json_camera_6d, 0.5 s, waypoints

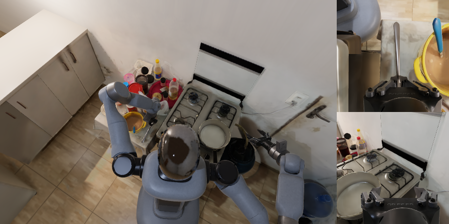R 504 120 1172, -26 -43 87, 95 -25 16, 78. L -136 106 1518, -11 50 86, -88 -45 15, 8. Camera 1475, 2 -47 -88
{"right": {"position": [0.504, 0.120, 1.172], "rotation": [-0.151, -0.866, -0.476, 0.955, -0.253, 0.156], "gripper": 0.078}, "left": {"position": [-0.136, 0.106, 1.518], "rotation": [-0.459, 0.741, -0.490, -0.882, -0.447, 0.150], "gripper": 0.008}}

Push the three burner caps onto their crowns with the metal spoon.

{"right": {"position": [0.504, 0.120, 1.172], "rotation": [-0.152, -0.866, -0.476, 0.955, -0.254, 0.157], "gripper": 0.079}, "left": {"position": [-0.082, -0.007, 1.374], "rotation": [-0.434, 0.899, 0.065, -0.879, -0.438, 0.187], "gripper": 0.000}}
